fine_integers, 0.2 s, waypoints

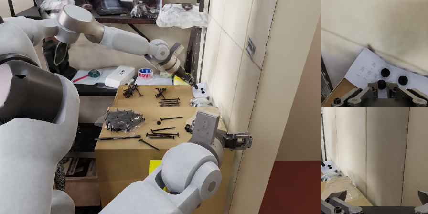R 425 -334 198, 93 28 -24, 28 -96 -1, 102. L 856 87 30, 68 -22 -70, -30 -96 1, 14. Camera -141 -630 595, 63 60 -49, 69 -72 1
42495,-33440,19751,-23184,-3230,-18064,10180,85598,8711,3041,27531,-4122,11629,1372

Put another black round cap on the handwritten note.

42495,-33439,19752,-23184,-3230,-18064,10180,85906,8875,2403,27582,-4143,11629,0
